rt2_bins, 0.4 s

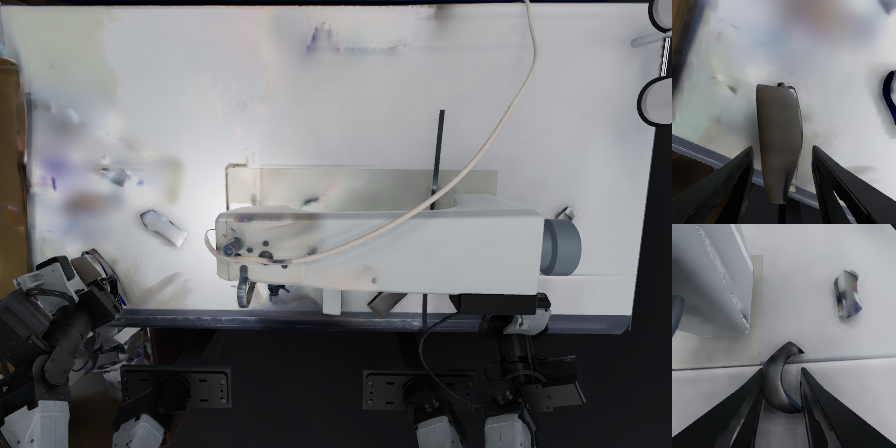R 206 -378 14, 74 -3 -67, -5 -100 -1, 36. L 206 348 47, 23 12 -97, 45 -89 0, 57. Camera 480 -88 857, -19 2 -98, 0 -100 -2

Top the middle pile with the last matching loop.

0 110 139 164 127 130 130 169 128 128 141 129 128 128 103
